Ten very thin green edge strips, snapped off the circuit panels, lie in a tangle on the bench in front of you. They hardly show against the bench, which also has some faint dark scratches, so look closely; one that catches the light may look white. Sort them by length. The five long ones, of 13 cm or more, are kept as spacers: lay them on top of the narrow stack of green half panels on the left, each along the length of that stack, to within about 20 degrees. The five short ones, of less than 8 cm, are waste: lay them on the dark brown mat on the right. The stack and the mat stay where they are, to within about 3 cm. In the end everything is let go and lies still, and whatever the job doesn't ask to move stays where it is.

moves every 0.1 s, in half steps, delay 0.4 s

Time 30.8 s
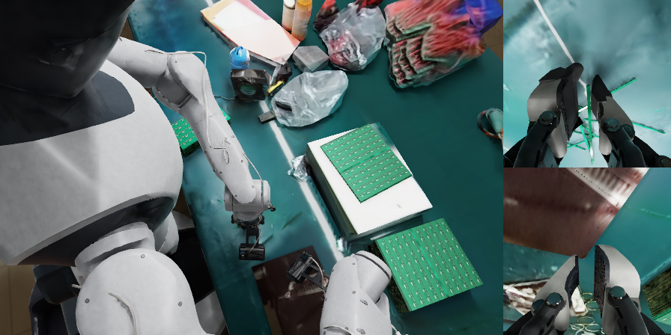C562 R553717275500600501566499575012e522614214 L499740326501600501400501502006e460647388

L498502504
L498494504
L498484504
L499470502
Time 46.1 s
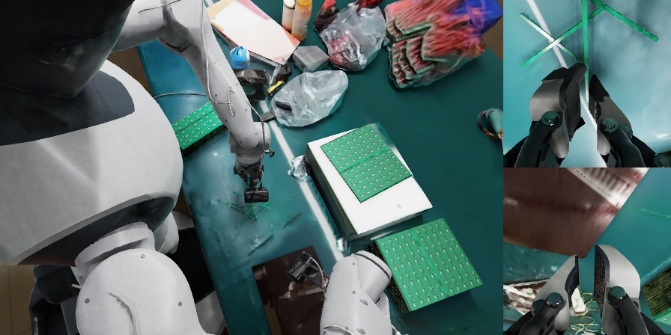C562 R553717275500600501566499575012e522614214 L500737365500600501400500492002e461623411

hold
hold
hold
hold
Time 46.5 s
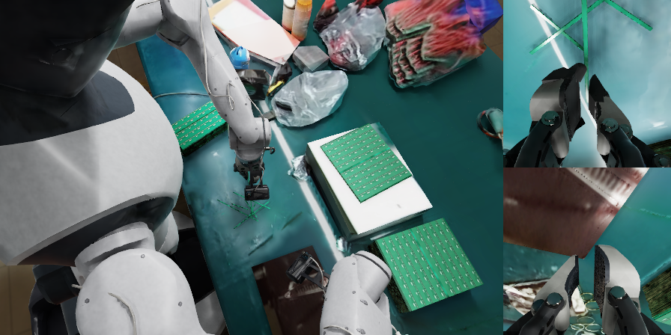C562 R553717275500600501566499575012e522614214 L500734365500600501400500492002e460621413

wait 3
R487504523500494500500 L489488519500502500498
R478508545500488500500 L477474538500506500498
R466510561499480502500 L472466551500512500498
R464512565499476502500 L469464552500518500498
R460512567502474501500 L467462555501520498498
R475508541500484500500e525492537 L480478532500512500498e468484528
R475508541499484502500e529488543 L480480532500512500498e468488526
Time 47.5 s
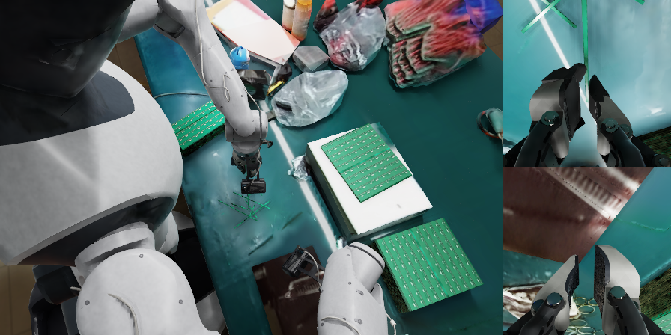C562 R550718282500600501561499580012e525615218 L497729371500600501400500497002e457617418

R477506554498478499500 L474472538500516500498
R469508568501476498500 L469466552500518500498
R477508546500484500500 L481478535500514500498
R475510546500484500500e524488556 L479484534500514500498
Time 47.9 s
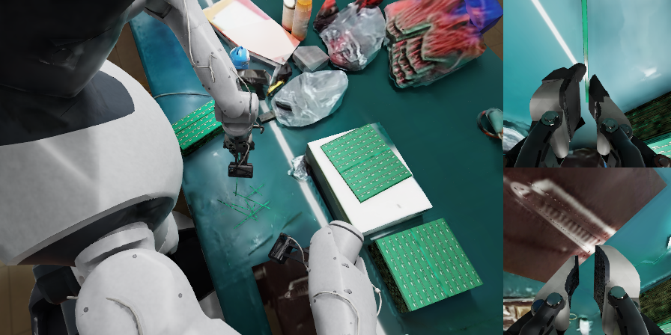C562 R543720292499600500549500587012e530616226 L492724379501600501400501509002e450610425

R472510555500478500500e527484572 L473482540500518500498
R469508565500474500500 L469478552502518501498
R481506547501482498500 L479486534500512500498
R475508546500482500500 L480490532500514500498e484468507
